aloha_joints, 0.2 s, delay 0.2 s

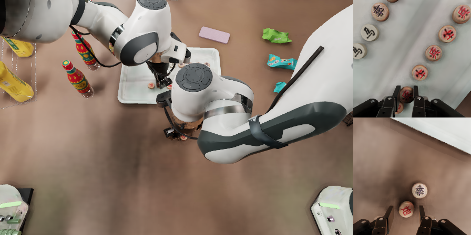R joints 49 25 14 -129 -15 152 50, 236 -41 26, 0 0 -100, 40 -92 0, 43. L joints -49 38 2 -103 -1 142 10, 447 49 27, 0 0 -100, -83 -56 0, 23. Camera 0 0 700, 41 -2 -91, 0 -100 2
[-0.863, 0.669, 0.036, -1.799, -0.019, 2.474, 0.166, 0.27, 0.863, 0.432, 0.236, -2.247, -0.257, 2.656, 0.869, 0.48]

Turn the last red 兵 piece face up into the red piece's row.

[-0.868, 0.695, 0.040, -1.772, -0.023, 2.473, 0.127, 0.00, 0.874, 0.459, 0.221, -2.249, -0.270, 2.685, 0.879, 0.48]
